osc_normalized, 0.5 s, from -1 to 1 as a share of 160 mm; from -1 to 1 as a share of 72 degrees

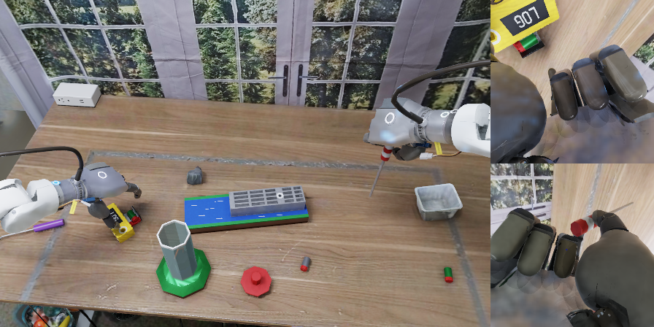R 571 -317 285, 46 -37 -81, -73 -68 -9, 12, tips -52 -152 228, -54 -177 230, -27 -144 133, -6 -146 124, 10 -148 125. L 548 296 68, 13 9 -99, 93 -35 9, 77, tips -76 120 224, -76 214 224, -29 150 123, -9 152 120, 9 156 115. Camera 20 -27 878, 65 1 -76, 2 -100 0

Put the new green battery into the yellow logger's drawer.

[0.000, 0.000, 0.000, 0.000, 0.000, 0.000, 1.00, 0.000, 0.000, 0.000, 0.000, 0.000, 0.000, 0.000, 0.000, 0.000, 0.000, 0.000, 0.000, 0.000, 0.000, 0.000, -0.008, 0.063, 0.000, 0.141, -0.009, -0.349, -0.99, -0.022, -0.050, -0.012, -0.032, 0.061, -0.017, 0.000, 0.000, 0.000, 0.000, 0.000, 0.000, 0.000, 0.000, 0.000]
